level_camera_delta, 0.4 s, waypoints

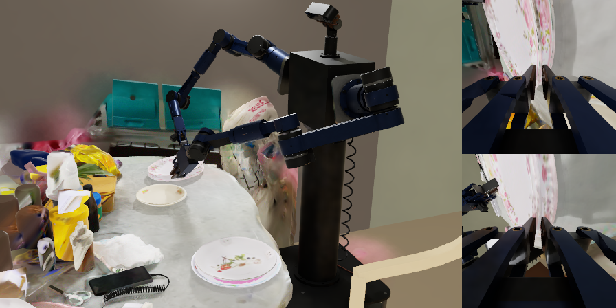R -194 803 2196, 25 59 -77, -4 80 60, 7. L -225 802 1962, -43 69 59, 29 72 -63, 9. Camera 851, 0 34 94, 100 0 0

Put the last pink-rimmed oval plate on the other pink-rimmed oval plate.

R499510501500500500493 L501510502500501500491
